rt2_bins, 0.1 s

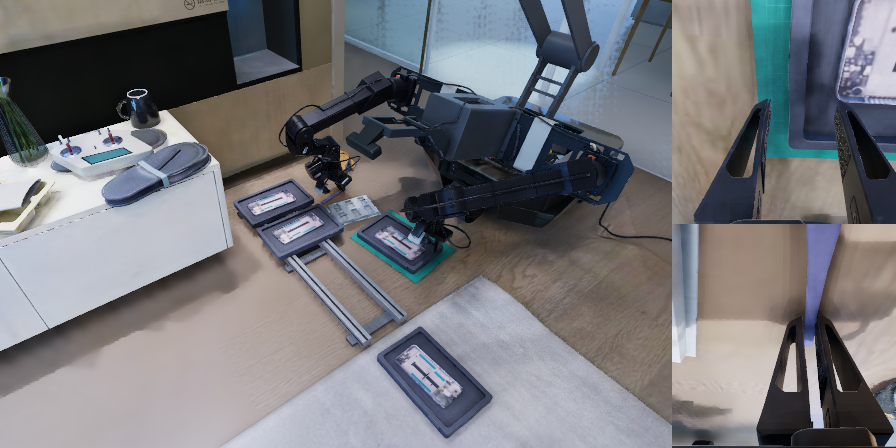R 78 -417 16, -30 -2 -95, 7 -100 0, 7. L 110 53 78, 0 0 -100, 6 -100 0, 33. Camera 964 611 1024, -48 -58 -66, -77 64 0

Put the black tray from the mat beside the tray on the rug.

0 128 128 128 128 128 128 255 127 128 121 127 127 130 170
